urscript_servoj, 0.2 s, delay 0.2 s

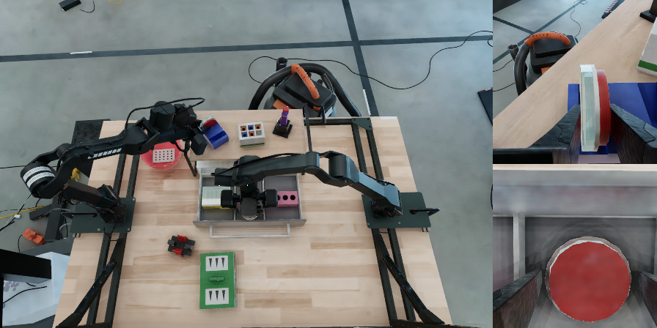R joints -6 139 115 -68 -15 -96, 10 -1 29, -27 0 -96, 1 100 0, 70. L joints 42 78 43 6 7 3, 256 140 191, 48 -72 -50, -83 -56 1, 20. Camera -291 -10 1029, 43 2 -90, -2 -100 -3
servoj([-0.1097, 2.4318, 2.0036, -1.1889, -0.2622, -1.6791]) # right
rq_move(32) # right
servoj([0.7279, 1.3614, 0.7516, 0.1007, 0.1244, 0.0509]) # left
rq_move(192) # left

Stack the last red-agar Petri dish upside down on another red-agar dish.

servoj([-0.1219, 2.3508, 2.1002, -1.3338, -0.2990, -1.5946]) # right
rq_move(31) # right
servoj([0.7303, 1.3615, 0.7505, 0.1045, 0.1234, 0.0495]) # left
rq_move(255) # left
